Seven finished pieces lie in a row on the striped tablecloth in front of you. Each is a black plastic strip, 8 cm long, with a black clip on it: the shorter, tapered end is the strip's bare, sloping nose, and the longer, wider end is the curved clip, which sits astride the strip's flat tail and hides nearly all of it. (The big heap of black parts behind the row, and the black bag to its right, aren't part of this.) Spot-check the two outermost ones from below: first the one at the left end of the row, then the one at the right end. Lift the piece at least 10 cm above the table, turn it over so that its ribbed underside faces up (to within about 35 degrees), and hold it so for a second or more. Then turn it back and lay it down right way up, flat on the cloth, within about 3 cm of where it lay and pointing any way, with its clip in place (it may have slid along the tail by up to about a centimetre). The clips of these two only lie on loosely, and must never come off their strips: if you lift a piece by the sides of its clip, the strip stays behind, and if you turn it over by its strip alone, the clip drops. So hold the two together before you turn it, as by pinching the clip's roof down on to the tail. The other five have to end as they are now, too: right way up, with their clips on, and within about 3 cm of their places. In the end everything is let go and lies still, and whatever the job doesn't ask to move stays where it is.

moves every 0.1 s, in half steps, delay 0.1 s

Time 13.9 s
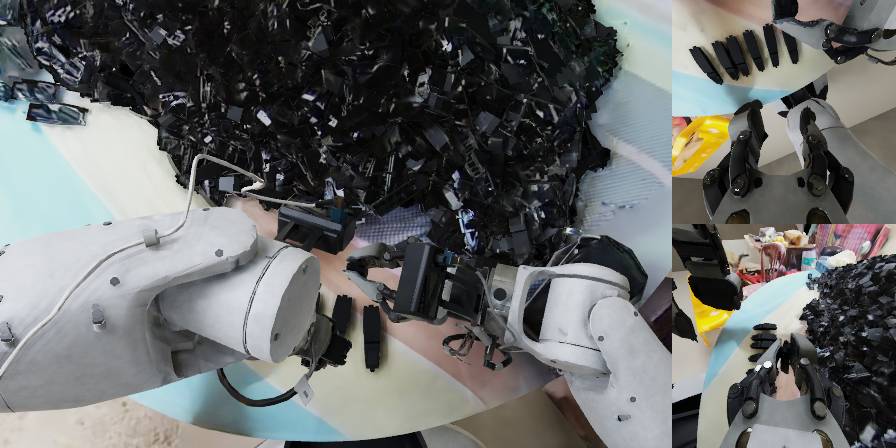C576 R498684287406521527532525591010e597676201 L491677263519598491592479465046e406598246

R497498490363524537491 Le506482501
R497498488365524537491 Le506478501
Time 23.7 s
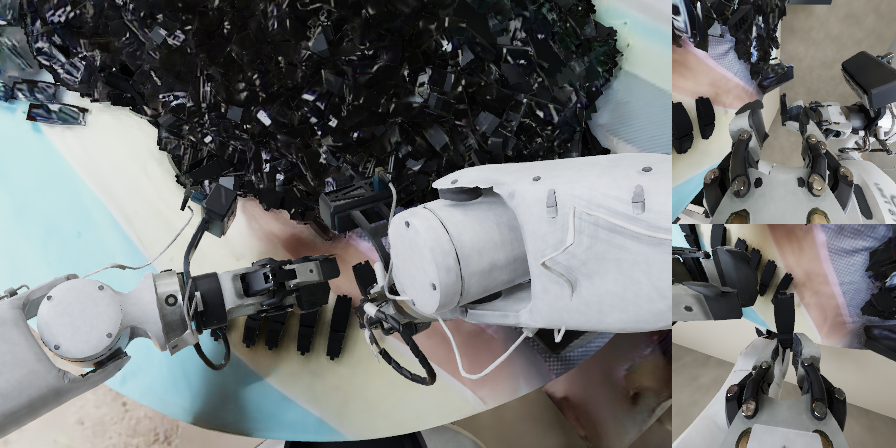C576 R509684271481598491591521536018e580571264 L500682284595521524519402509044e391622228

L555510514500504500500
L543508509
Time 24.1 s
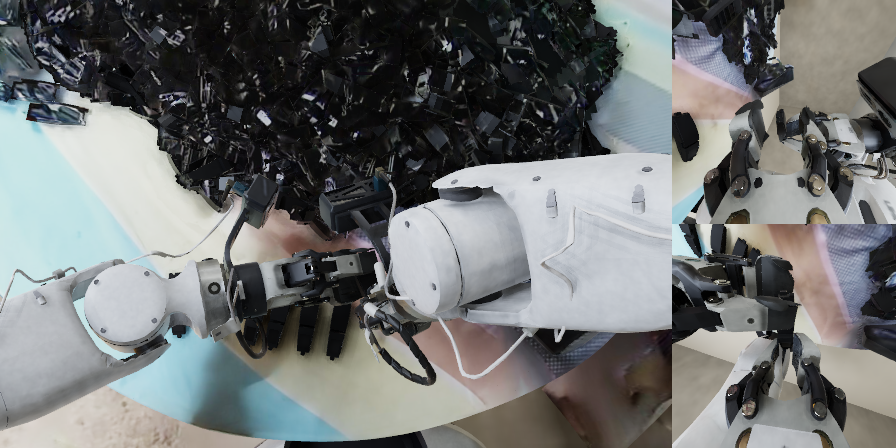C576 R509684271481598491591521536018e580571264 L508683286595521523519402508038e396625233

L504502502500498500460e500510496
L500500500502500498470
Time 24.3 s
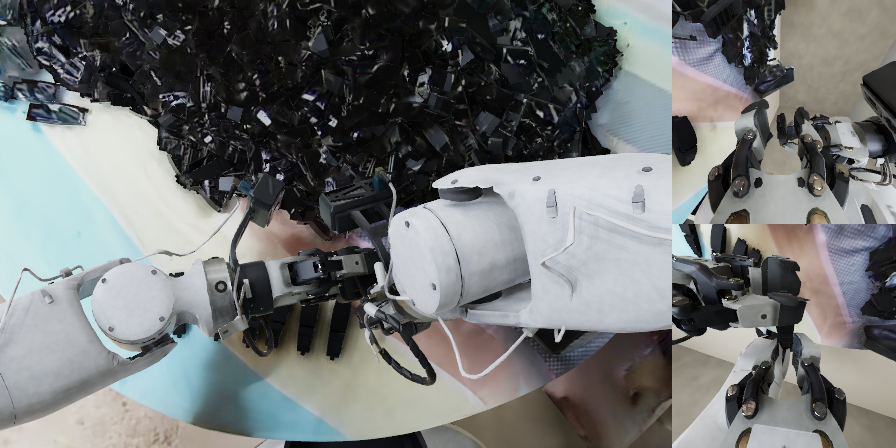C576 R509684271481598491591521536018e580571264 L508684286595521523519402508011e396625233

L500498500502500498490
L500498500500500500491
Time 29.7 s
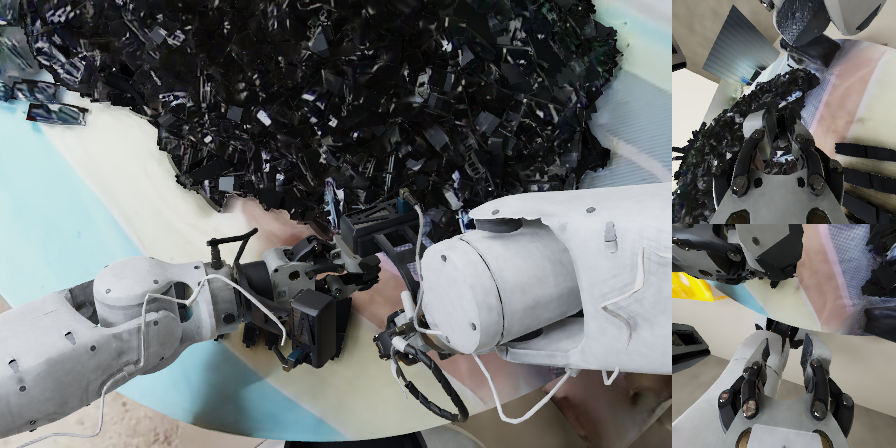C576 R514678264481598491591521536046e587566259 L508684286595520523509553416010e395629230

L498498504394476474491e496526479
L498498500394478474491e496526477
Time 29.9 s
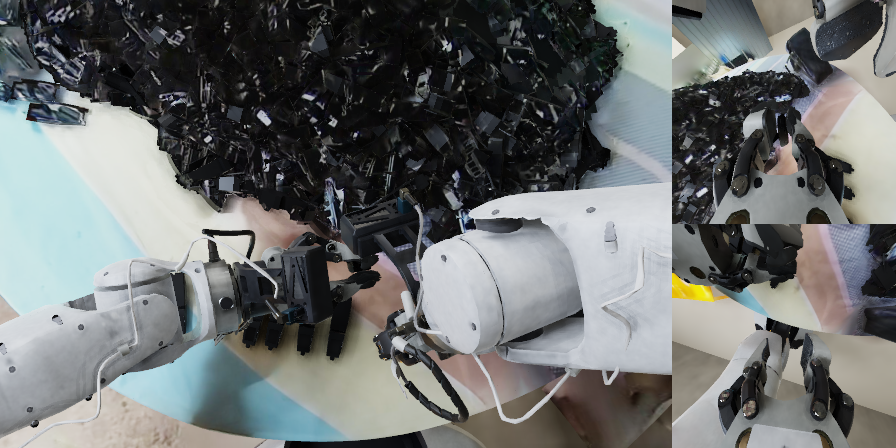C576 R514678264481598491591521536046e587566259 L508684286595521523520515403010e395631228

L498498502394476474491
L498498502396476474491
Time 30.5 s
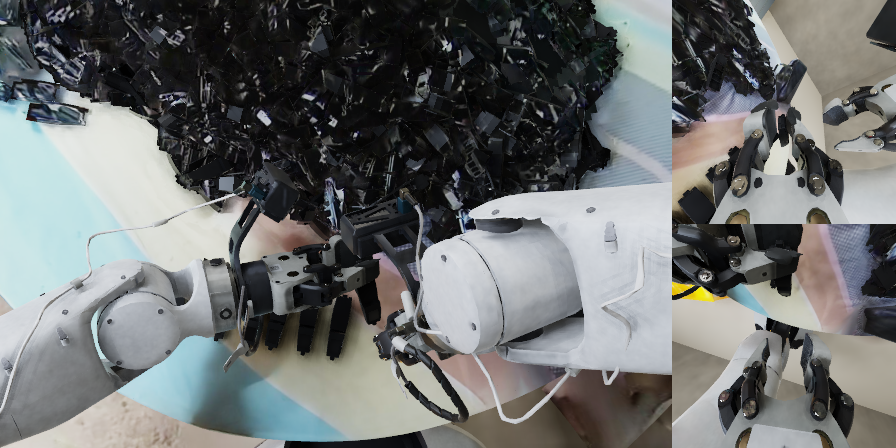C576 R514678264481598491591521536046e586567259 L508684286595521523529416455010e395634226

R491514513 L500496502412480476491
R485522523 L498498500420482481491
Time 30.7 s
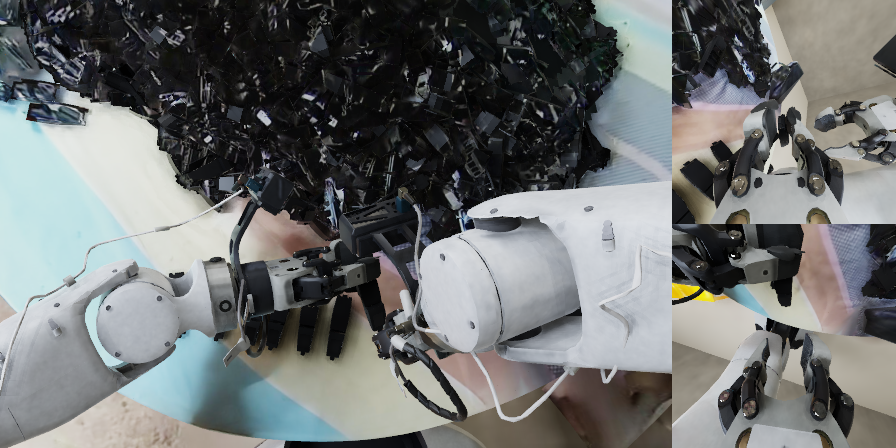C576 R513679265481598491591521536046e585567260 L508684286595520523525405480010e395635225

R483528528 L500498500437486485491
R485526525 L500496498469494491491
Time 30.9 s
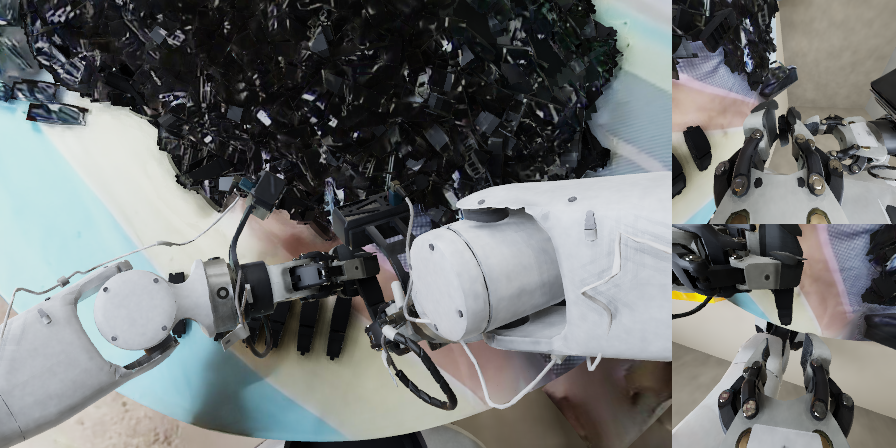C576 R511682269481598492591521536046e583569262 L508684286595521524520402506010e395636225

R488522519 L500496500492500497491
R493514511 L500496502
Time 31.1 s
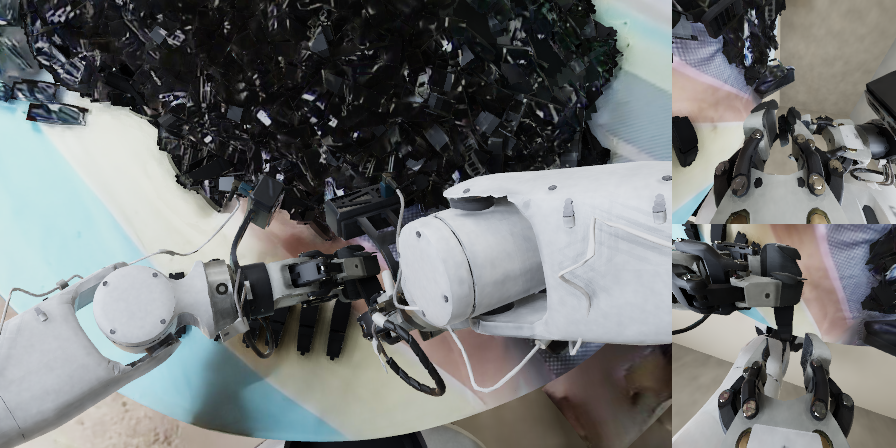C576 R510683270481598491591521536046e581571263 L508684286595521523519402508010e395636225

R497510506 L500496502e501508494
R500506502498500498460 L500496502e501508494
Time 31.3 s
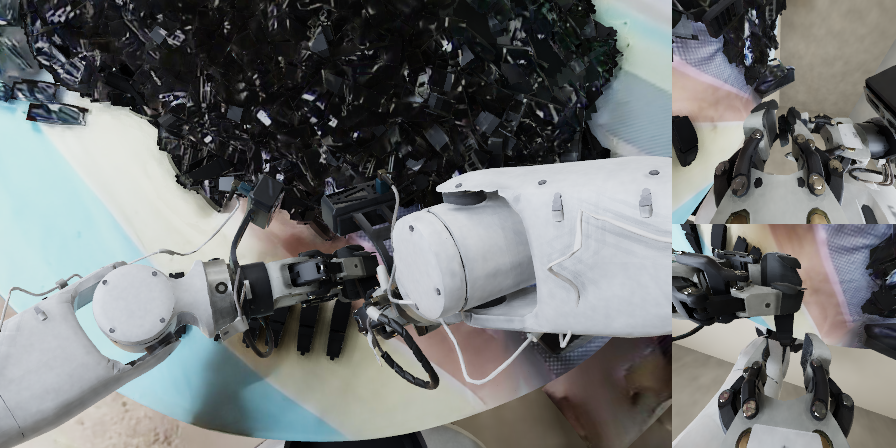C576 R510684271481598491591521536046e580571263 L508684286595521523519402508010e395636224

R500504502500500498460 L500496502
R500502502500500500467
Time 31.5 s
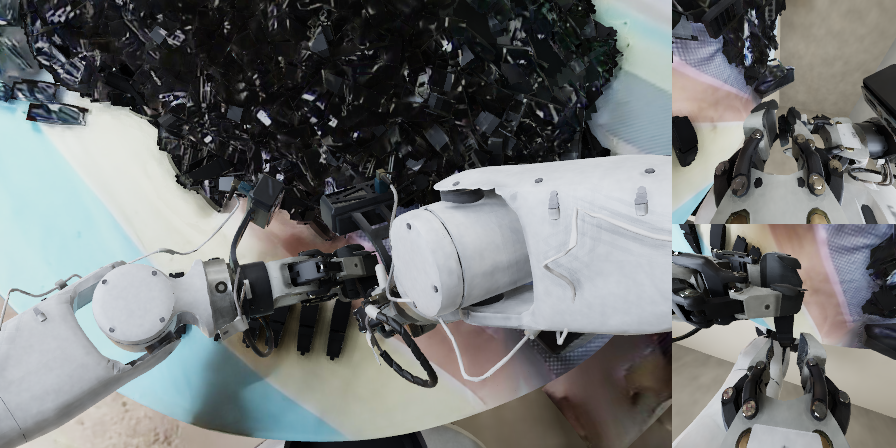C576 R509684271481598491591521536018e580571263 L508684286595521523519402508010e395637224

R502502500500500500483
R502502500500500500483
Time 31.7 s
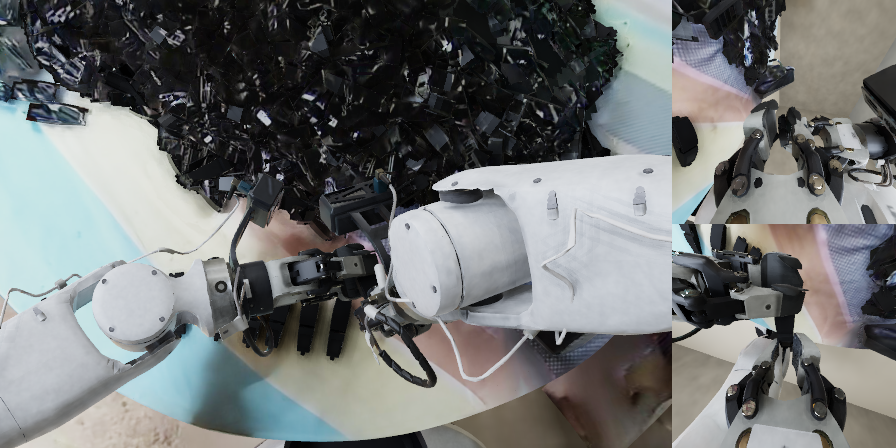C576 R509684271481598491591521536018e580571263 L508684286595521523519402508010e395637224

R502502500500500500483
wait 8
L500498500500500500535
L500498500500500500535
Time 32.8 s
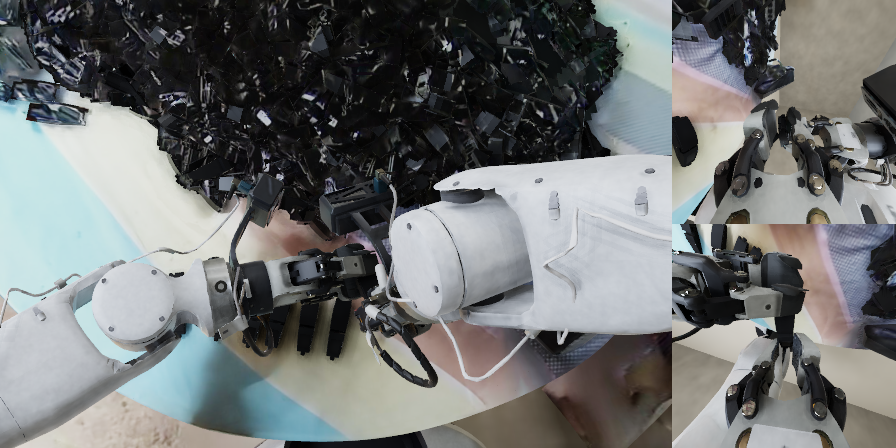C576 R510684271481598491591521536018e580571264 L508683286595520523519402508017e395637224

L486498496500500500527
L473500493500498500508
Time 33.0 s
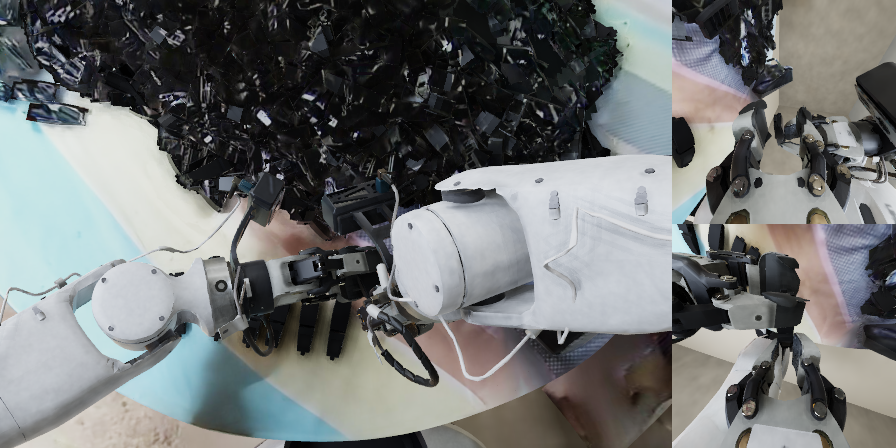C576 R510684271481598491591521536018e580571264 L508683286595520522518402508043e394636223

R495520489501514494490 L451498491
R492542479504528486490 L439494485
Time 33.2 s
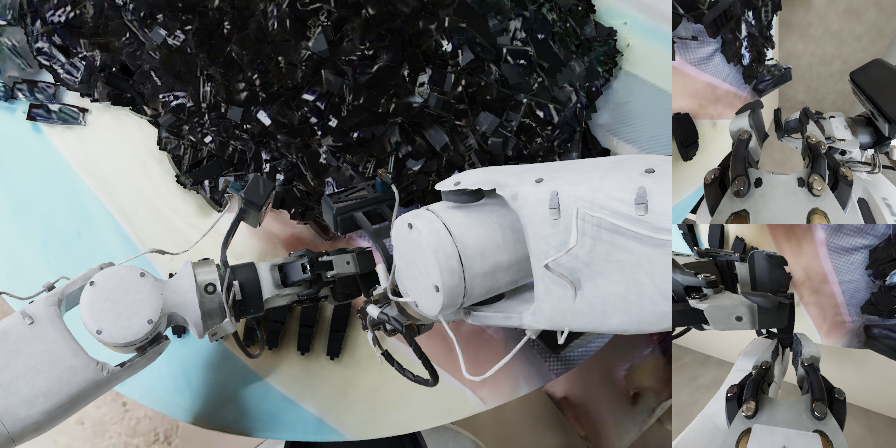C576 R510687271484598494594517528018e578573265 L502681285595519523518402508044e391634220

R491570457502538480490 L445496490
R488588448503548476490 L461498492
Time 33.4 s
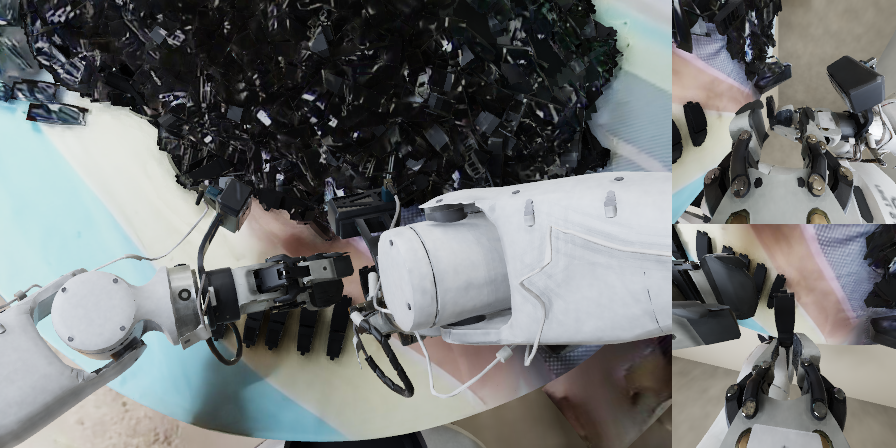C576 R509694267491600499599509512018e573578268 L497680284595519523518402508044e389632217

R491604451500540478490 L480502496
R490612463500528484490 L492504499
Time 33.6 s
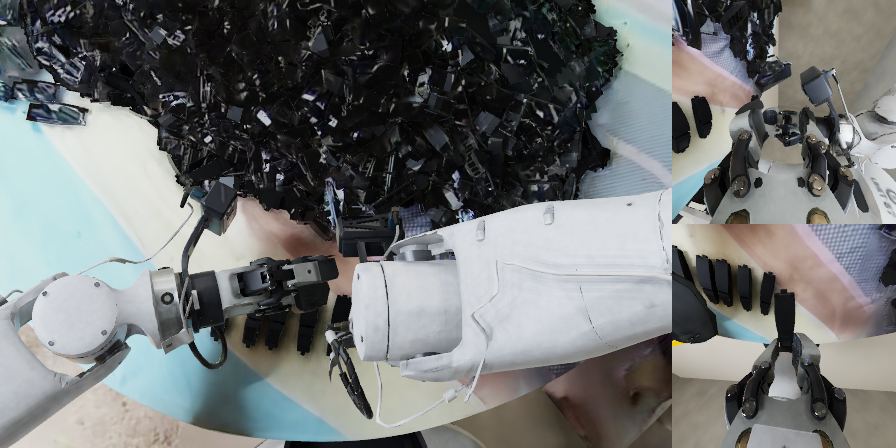C576 R508702264496600500600504501018e567584271 L495680283595519524518402508044e388631217

R496592481501516492490e436556513 L498504500
R501570492e459540506 L498504500
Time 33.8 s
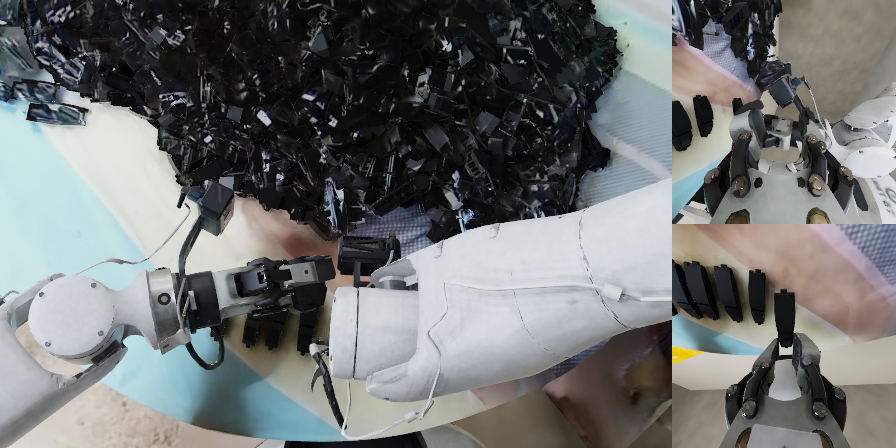C576 R507712261499600500600501494018e561590272 L495680283595519523518402508044e388631216

R502540504 L498506500
R500524504 L498506500
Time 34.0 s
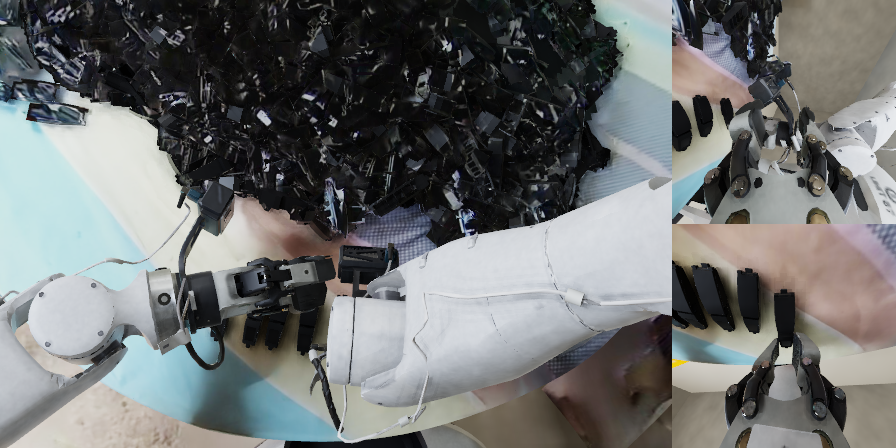C576 R508717262500600500600500494018e558593273 L495680283595519523518402508044e388631216

R497512506 L498506500
R499510508 L498506500
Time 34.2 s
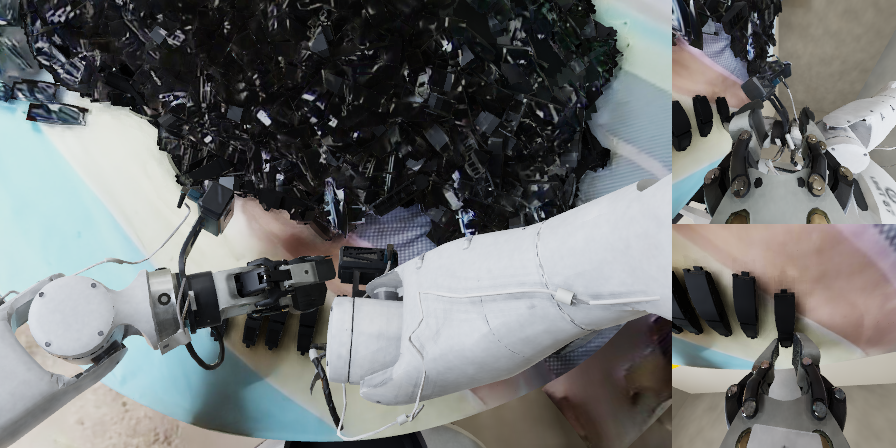C576 R508718262500600500600500494018e557594273 L495680283595519523518402508044e388631216

R499506506 L498506500
L498506500
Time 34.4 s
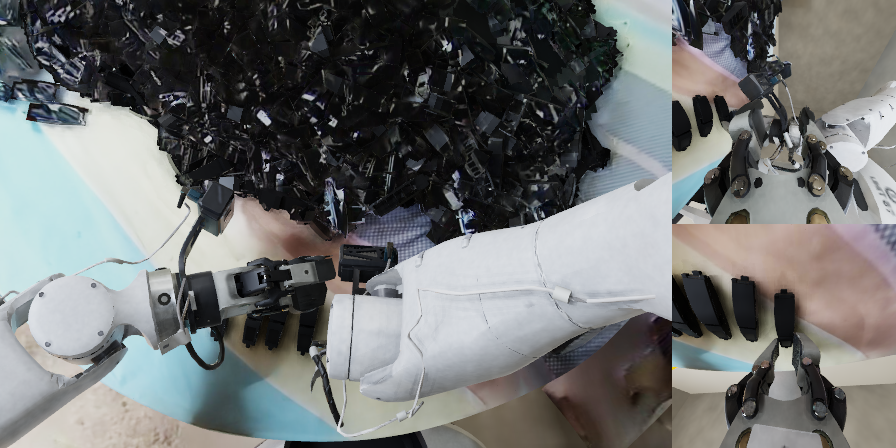C576 R508719263500600500600500494018e557595273 L495680283595519523518402508044e388631216

L498506500
L498504500
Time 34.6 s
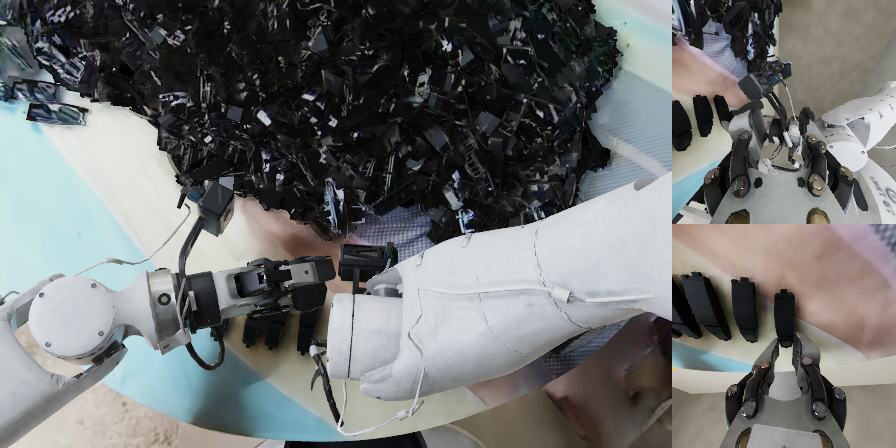C576 R508719263500600500600500494018e557595273 L495681283595520524518402508044e388631216

hold
hold
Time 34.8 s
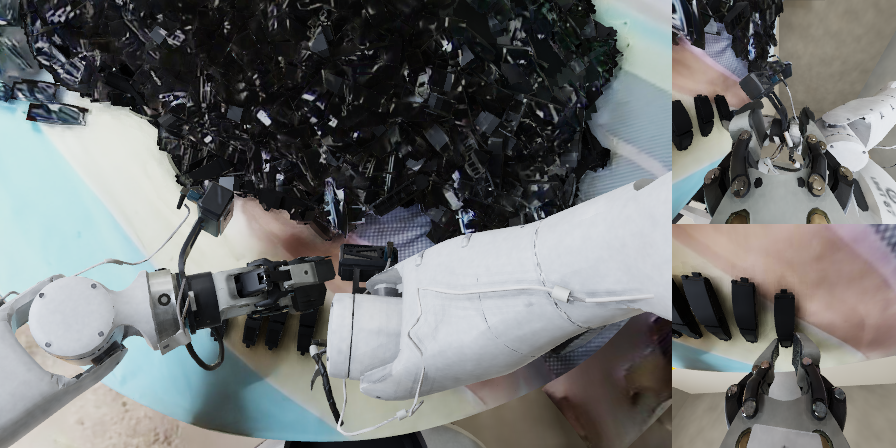C576 R508719263500600500600500494018e557595273 L495681283595520524518402508044e388631216

R498500500500500500523
R500498500500500500523
R500492500500500500519
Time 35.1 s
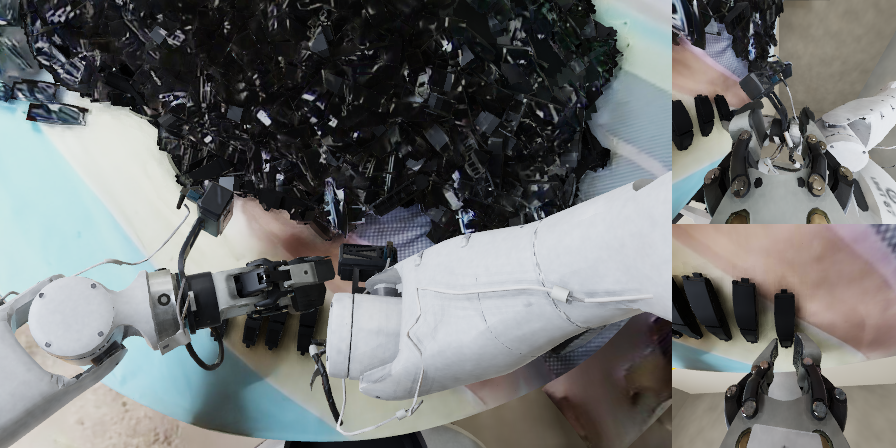C576 R508719263500600500600500494038e557595273 L495681283595520524518402508044e388631216

R500488500
R500462500
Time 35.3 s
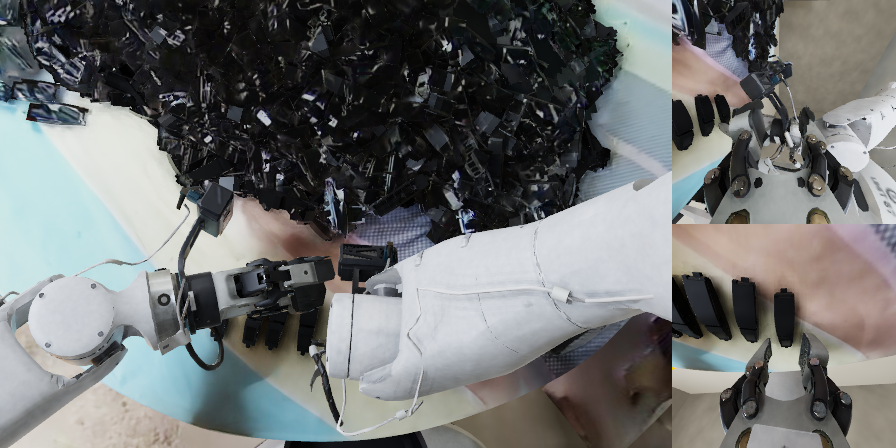C576 R508718263500600500600500494040e558594273 L495681283595520524518402508044e388631216

R500440500
R498428504e510436481
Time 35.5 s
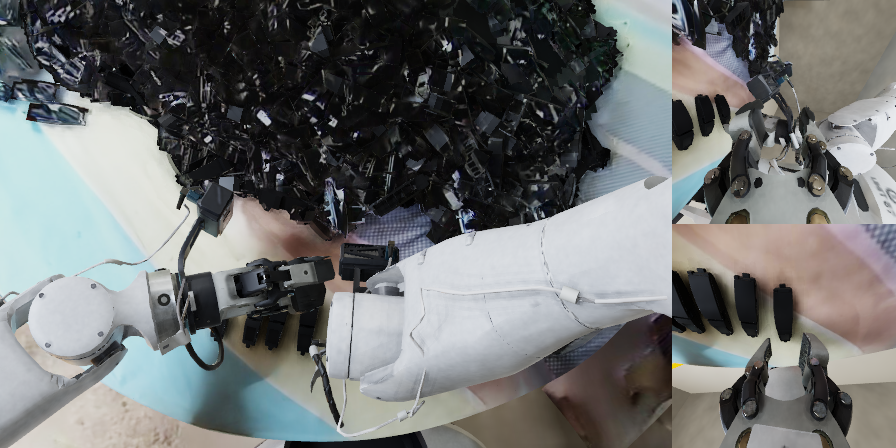C576 R508711262500600499600500494040e559588272 L495681283595520524518402508044e388631216

R498428504e509432477
R497456506
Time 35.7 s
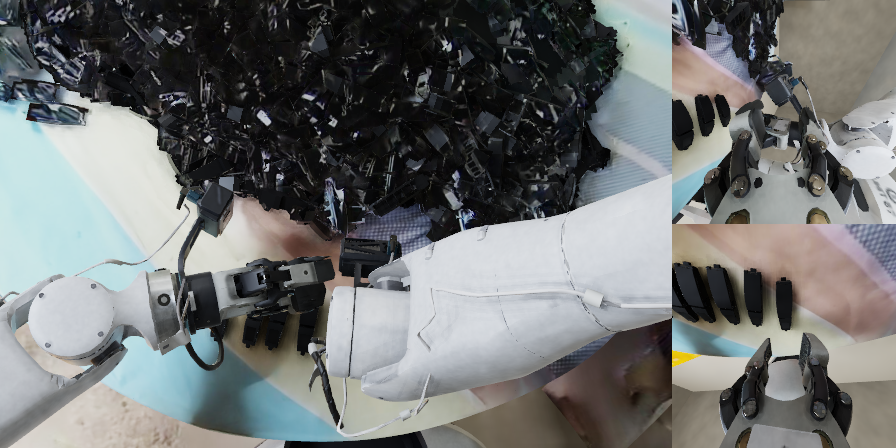C576 R508705263500600500600500494040e560583270 L495681283595520524518402508044e388631216

R498484504
hold
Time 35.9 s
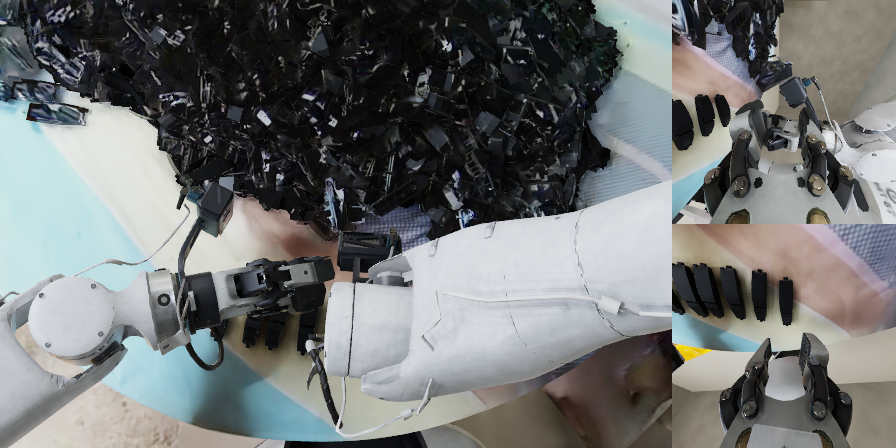C576 R507704263500600500600500494040e560582269 L495681283595520524518402508044e388631216

hold
hold
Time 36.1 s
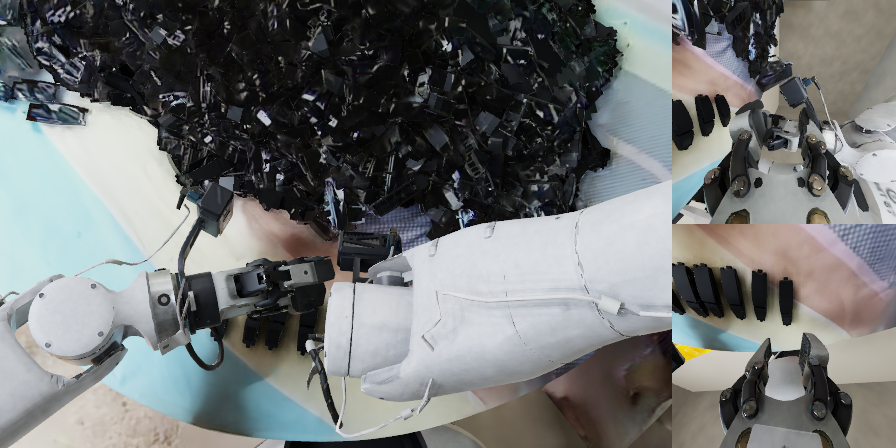C576 R507704263500600500600500494040e560582269 L495681283595520524518402508044e388631216

hold
hold
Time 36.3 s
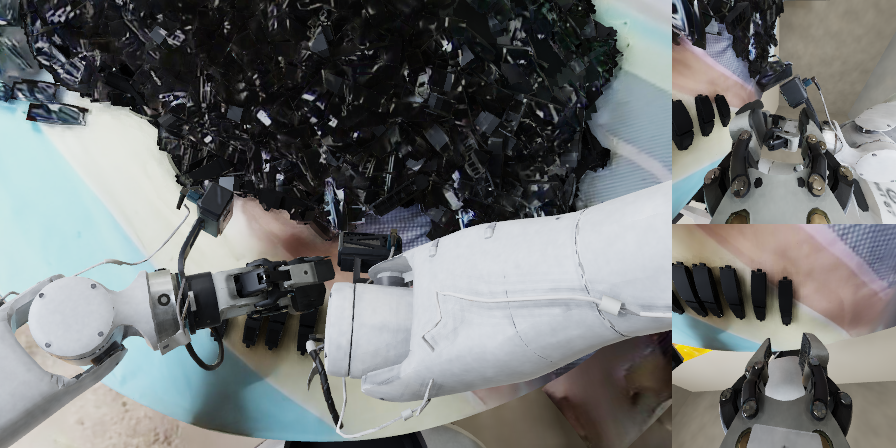C576 R508704263500600500600500494040e560582269 L495681283595520524518402508044e388631216

hold
hold
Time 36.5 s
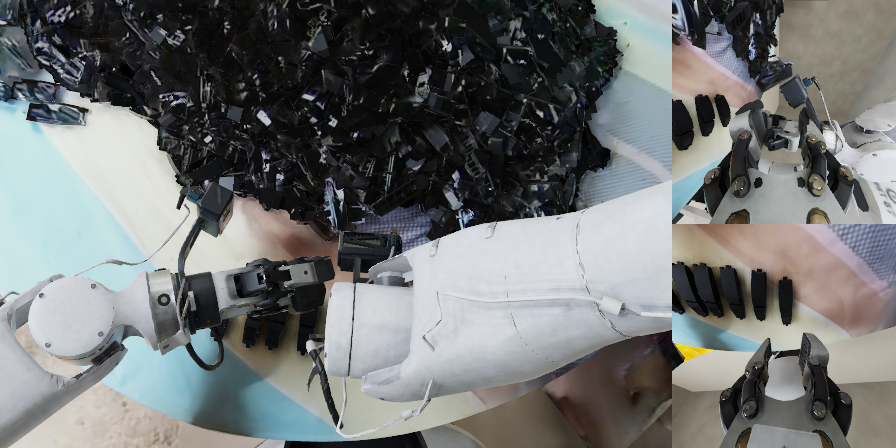C576 R508704263500600500600500494040e560582269 L495681283595520524518402508044e388631216

hold
hold
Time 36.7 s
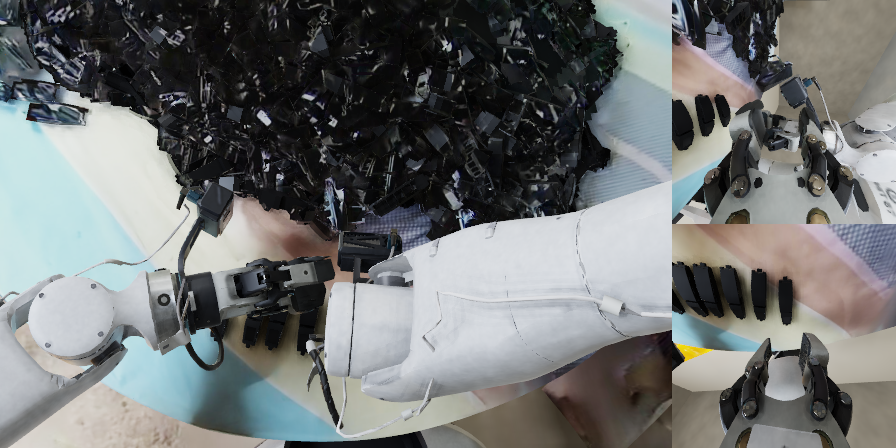C576 R508704263500600500600500494040e560582269 L495681283595520524518402508044e388631216

hold
hold
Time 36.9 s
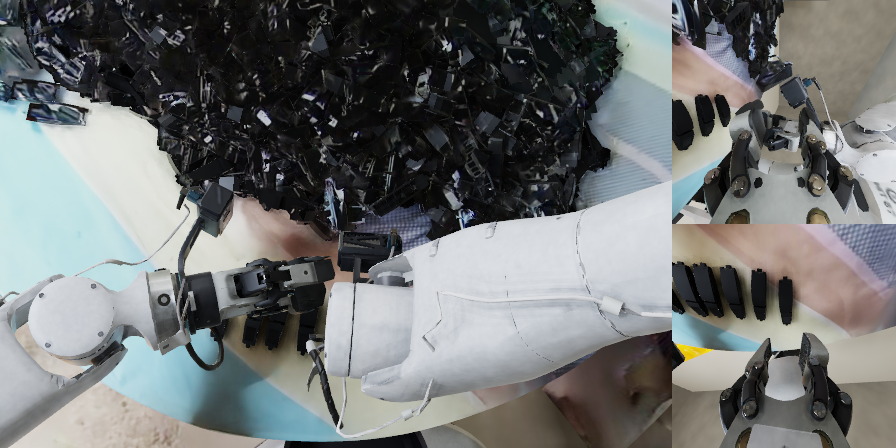C576 R508704263500600500600500494040e560582269 L495681283595520524518402508044e388631216

hold
hold
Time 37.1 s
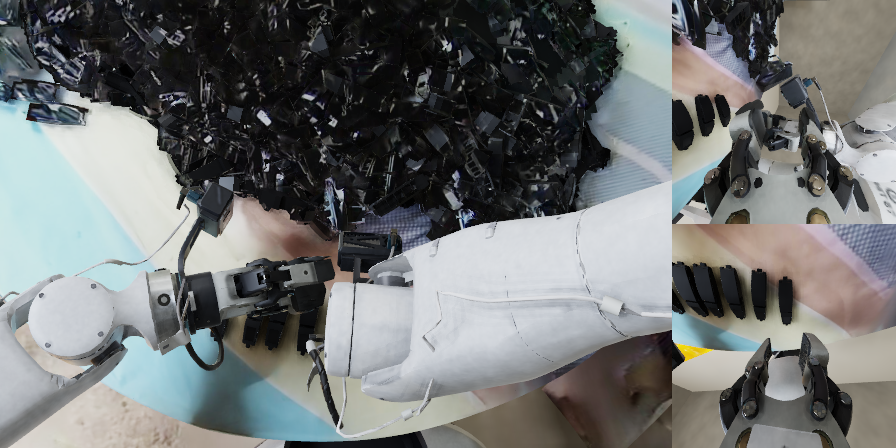C576 R508704263500600500600500494040e560582269 L495681283595520524518402508044e388631216

done
